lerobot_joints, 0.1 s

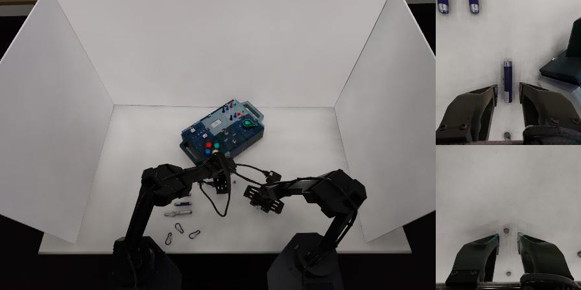R joints 31 9 56 8 18 53, 209 -146 30, 6 11 -99, 50 86 13, 22. L joints -47 33 10 21 55 -156, 319 27 36, 13 27 -95, 99 2 15, 28. Camera -127 5 1078, 51 0 -86, -3 -100 -2
{"right_j1.pos": 31.2, "right_j2.pos": 8.5, "right_j3.pos": 56.5, "right_j4.pos": 8.4, "right_j5.pos": 18.1, "right_j6.pos": 53.4, "right_grip.pos": 33, "left_j1.pos": -46.7, "left_j2.pos": 32.9, "left_j3.pos": 9.7, "left_j4.pos": 20.7, "left_j5.pos": 55.4, "left_j6.pos": -155.6, "left_grip.pos": 42}

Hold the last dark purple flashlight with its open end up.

{"right_j1.pos": 31.2, "right_j2.pos": 8.5, "right_j3.pos": 56.5, "right_j4.pos": 8.4, "right_j5.pos": 18.1, "right_j6.pos": 53.4, "right_grip.pos": 33, "left_j1.pos": -46.3, "left_j2.pos": 33.9, "left_j3.pos": 9.6, "left_j4.pos": 20.9, "left_j5.pos": 54.5, "left_j6.pos": -156.2, "left_grip.pos": 43}
